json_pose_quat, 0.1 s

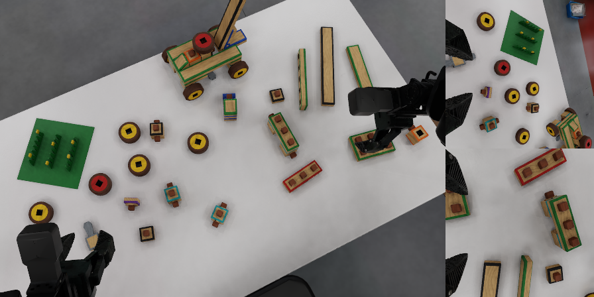R 416 -440 57, 22 21 -95, 92 -38 13, 79. L 411 177 203, 58 -21 -79, -34 -94 0, 48. Camera 221 -8 1004, 28 -13 -95, -43 -90 0
{"right": {"position": [0.416, -0.440, 0.057], "rotation": [0.025, -0.815, -0.558, -0.154], "gripper": 0.079}, "left": {"position": [0.411, 0.177, 0.203], "rotation": [0.055, 0.932, -0.164, 0.320], "gripper": 0.048}}

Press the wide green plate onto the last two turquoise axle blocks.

{"right": {"position": [0.379, -0.470, 0.056], "rotation": [0.004, -0.774, -0.632, -0.043], "gripper": 0.080}, "left": {"position": [0.411, 0.176, 0.203], "rotation": [0.056, 0.931, -0.164, 0.320], "gripper": 0.047}}
